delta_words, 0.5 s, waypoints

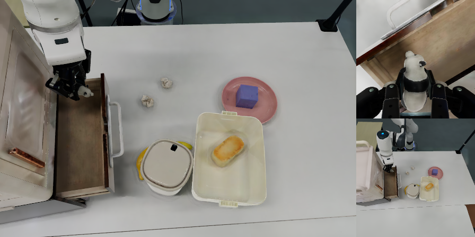R -243 517 320, -13 98 -14, -34 -17 -92, 35. Camera 746, 3 90 43, 100 -3 0

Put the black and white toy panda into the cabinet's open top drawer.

R left 2 down 4 near 9 tipnear 1 ccw 1 close 35
